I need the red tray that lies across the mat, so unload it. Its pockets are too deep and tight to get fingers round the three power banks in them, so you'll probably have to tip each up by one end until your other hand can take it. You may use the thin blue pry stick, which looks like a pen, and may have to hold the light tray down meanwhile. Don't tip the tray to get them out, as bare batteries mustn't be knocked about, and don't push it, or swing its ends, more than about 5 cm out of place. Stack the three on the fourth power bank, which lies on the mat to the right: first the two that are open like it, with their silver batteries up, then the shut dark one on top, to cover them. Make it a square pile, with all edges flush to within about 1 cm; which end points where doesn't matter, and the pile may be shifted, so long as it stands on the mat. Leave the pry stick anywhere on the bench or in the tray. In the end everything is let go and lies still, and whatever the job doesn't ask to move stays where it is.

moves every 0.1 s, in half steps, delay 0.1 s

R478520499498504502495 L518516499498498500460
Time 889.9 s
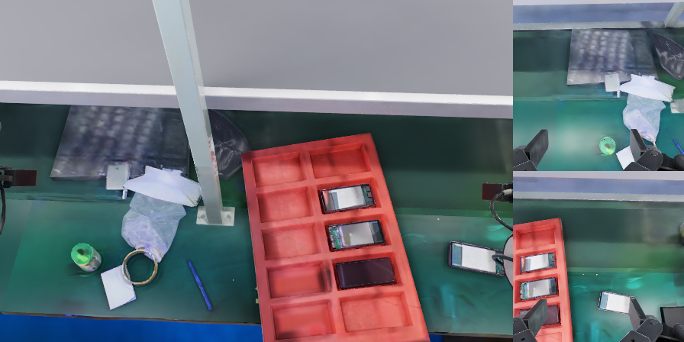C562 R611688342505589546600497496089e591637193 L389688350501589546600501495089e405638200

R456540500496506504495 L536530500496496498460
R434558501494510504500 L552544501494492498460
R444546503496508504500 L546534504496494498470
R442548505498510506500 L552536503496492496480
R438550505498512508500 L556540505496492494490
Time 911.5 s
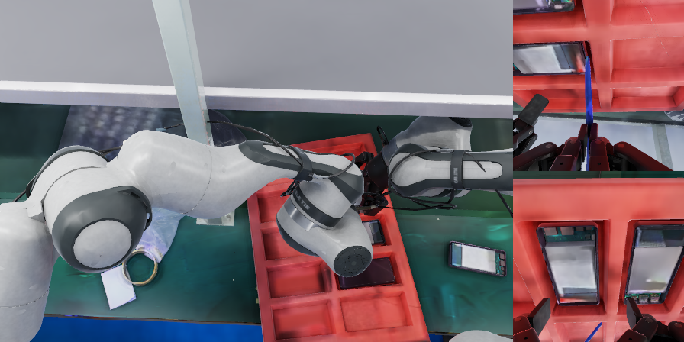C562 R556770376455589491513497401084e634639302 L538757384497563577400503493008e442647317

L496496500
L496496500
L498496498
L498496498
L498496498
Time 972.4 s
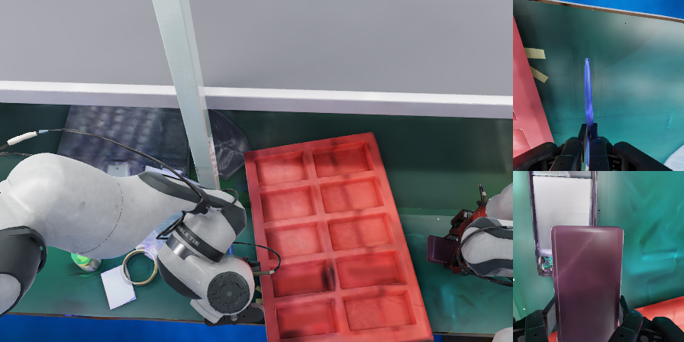C562 R610769340484599499481496402065e624616263 L483774334495592539401499489008e419619296

R547504526505502488490e485498523 L513534487480500493492
R543502524506502490490e489498519 L518530491480500493492
R539500524506502492490 L520526495482500493492
R535500522506502492490 L522524497482500493492
R533500522506500492490 L522524497484500493492
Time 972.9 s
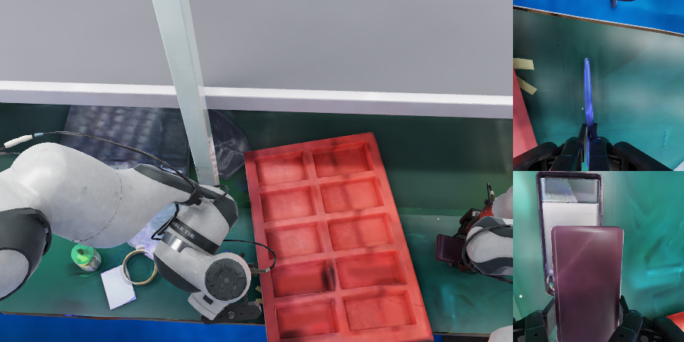C562 R616770341487599500479497402065e623616265 L481778332494595531401498487008e418622301

R533500522506500492490 L522524497484498493492
R527498523506500492490 L522520497486500493492
R523498521506500494490 L524516497488500493492
R519496519506498494490 L524510499492502492492
R517496517506498494490 L524508499494502492492
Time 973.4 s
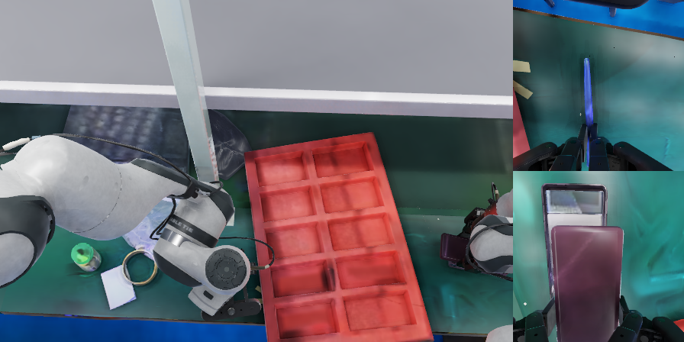C562 R618770341488599500478497402065e624616266 L481780332494596526401497486008e418624305

R515498517506498494490 L524506499494502492492
R515498517506498494490 L524506499494502492492
R515498513504498494490 L520506501496502494492
R512498509502498494490 L514506499
R508498504 L508504500
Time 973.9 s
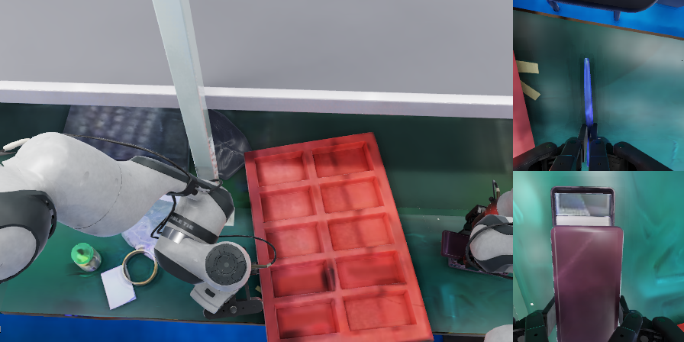C562 R620770343490599502479500402065e623616267 L483781332496597523401499486008e417625306

R506500500 L506500498
hold
L500496500
R496502498 L498496502
R496500498 L496496502
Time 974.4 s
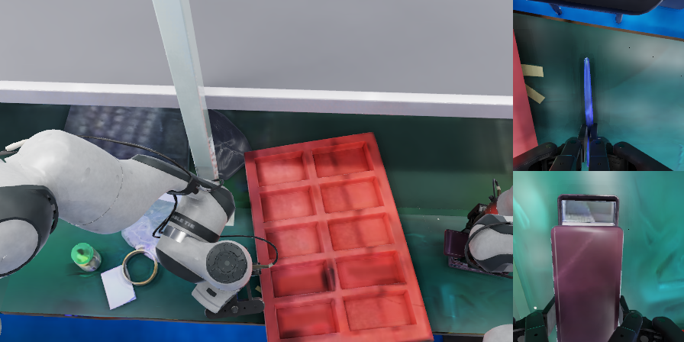C562 R621770344492600502479500402065e621616268 L484782331497597522401500487008e417626308

R494500498 L496496502
R494500498 L496496502
R494500498 L496496502
R494500498 L496498500
R494500498 L496498500
R512502495 L496496500500498500521
R530502493 L496496500500498500521
R540506492 L496496500500498500520
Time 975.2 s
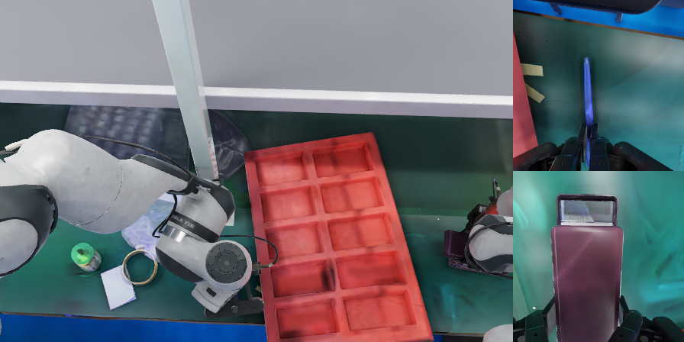C562 R621770343492600502479500402065e622616267 L484782332497597523401500487013e417626308

R546510492 L498496498500500500510
R536510496 L498492496
R524510503 L498488496
R510510508 L498480496
R504510508 L496476496
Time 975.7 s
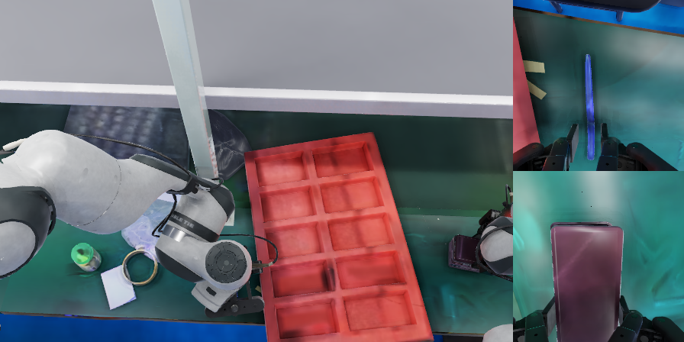C562 R628771341492600501478500402065e623616267 L484780332498597523401501487029e417625307

R502510508 L496474496
R502508508 L494480496
R502508508 L494482496
R502506508 L494482494
R502508508 L496480494
